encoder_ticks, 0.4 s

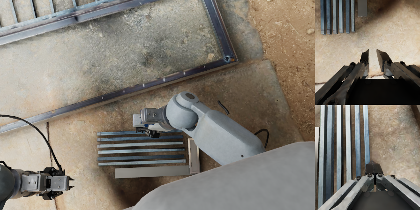R joints -64 80 -3 80 -39 -30 -50, 307 35 10, 10 41 -91, 97 -26 0, 0. L joints 78 -30 -5 -93 17 -12 57, 198 296 79, -11 -41 -91, -96 27 0, 18. Camera 109 41 1181, 22 -7 -97, -30 -95 0
1321,2964,2012,2960,1601,1706,1478,0,2937,1701,1993,995,2241,1914,2692,18

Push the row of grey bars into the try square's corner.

1273,2961,2000,2997,1591,1694,1499,0,2937,1701,1993,995,2241,1914,2692,17
